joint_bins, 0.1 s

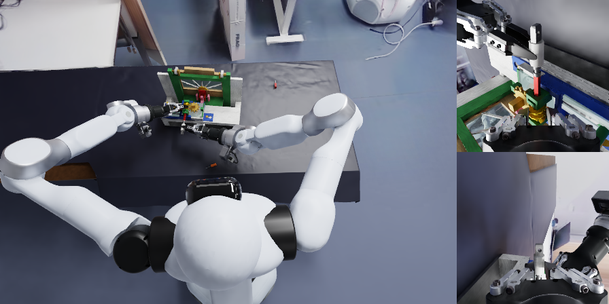R joints 30 62 -105 104 -5 -13 26, 470 133 127, 41 88 -25, 5 25 97, 16. L joints 132 38 -67 -92 34 -17 -18, 566 127 130, 39 -71 -58, 12 67 -74, 27. Camera -28 -21 1167, 34 -2 -94, -9 -100 -1

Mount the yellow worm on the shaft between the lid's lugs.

131 128 128 128 128 129 124 0 128 128 128 128 128 128 128 0
